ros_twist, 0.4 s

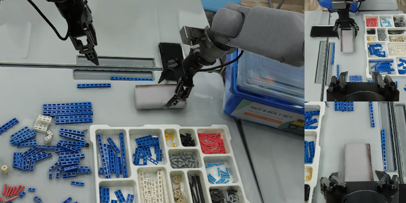R 619 -118 33, -2 34 -94, 100 3 -1, 87. L 564 100 259, 0 -42 -91, -100 0 0, 56. Camera 9 196 864, 55 -27 -79, -15 -96 22

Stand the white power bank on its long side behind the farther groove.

right_twist: {linear: {x: 0.000, y: 0.005, z: -0.019}, angular: {x: 0.00, y: 0.00, z: 0.00}}
right_gripper: {position: 0.088}
left_twist: {linear: {x: 0.000, y: 0.000, z: 0.000}, angular: {x: 0.00, y: 0.00, z: 0.00}}
left_gripper: {position: 0.058}
